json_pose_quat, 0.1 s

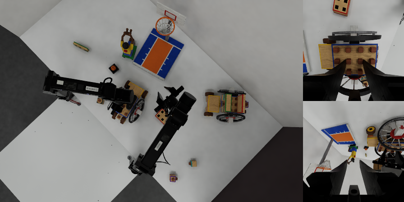R 394 -104 240, 18 72 -67, -98 8 -19, 36. L 216 -1 123, 2 -22 -97, -96 -27 5, 45. Camera 244 -179 1233, 8 7 -99, 71 -70 0
{"right": {"position": [0.394, -0.104, 0.240], "rotation": [0.351, -0.647, 0.644, 0.208], "gripper": 0.036}, "left": {"position": [0.216, -0.001, 0.123], "rotation": [0.085, 0.793, -0.599, 0.074], "gripper": 0.045}}

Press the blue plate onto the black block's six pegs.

{"left": {"position": [0.216, 0.000, 0.123], "gripper": 0.058}}
